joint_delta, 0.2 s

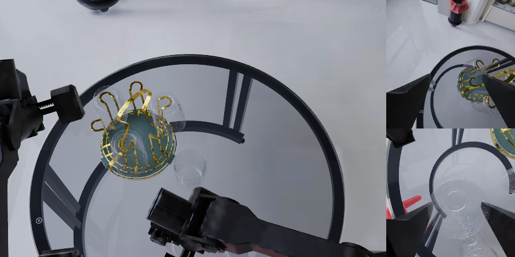R joints 70 66 51 -57 0 0, 80 -6 113, 11 28 -95, 94 -34 0, 74. L joints 9 64 79 -65 0 -11, 277 274 288, 65 10 -76, 30 -94 13, 82. Camera -107 -36 952, 47 2 -88, 4 -100 0

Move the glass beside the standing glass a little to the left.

R500500500500500500479 L534399425541495605499
